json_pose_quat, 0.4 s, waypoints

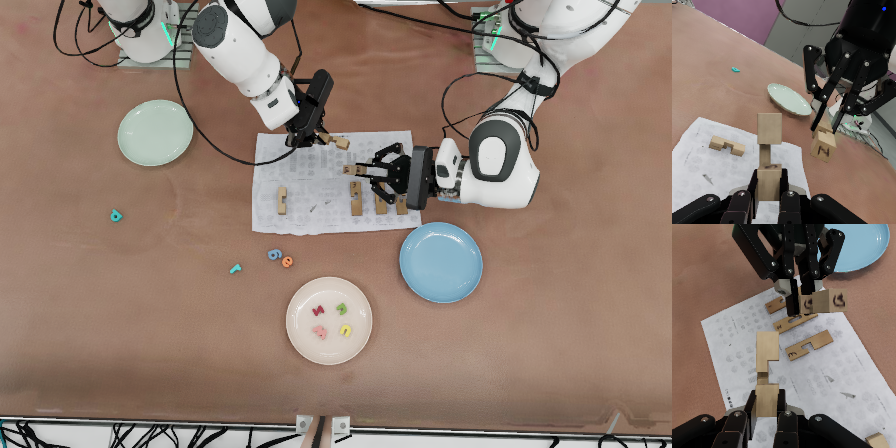R 394 -13 196, 4 47 -88, 92 -36 -15, 20. L 460 77 168, -26 -91 -33, -87 8 48, 20. Camera 876 25 1043, -31 0 -95, -1 100 0
{"right": {"position": [0.394, -0.013, 0.196], "rotation": [0.191, -0.811, -0.534, -0.147], "gripper": 0.020}, "left": {"position": [0.460, 0.077, 0.168], "rotation": [0.539, 0.643, -0.500, 0.214], "gripper": 0.020}}

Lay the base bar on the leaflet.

{"right": {"position": [0.411, -0.045, 0.157], "rotation": [0.110, -0.929, -0.333, -0.119], "gripper": 0.000}, "left": {"position": [0.464, 0.107, 0.163], "rotation": [0.410, 0.813, -0.406, 0.080], "gripper": 0.000}}
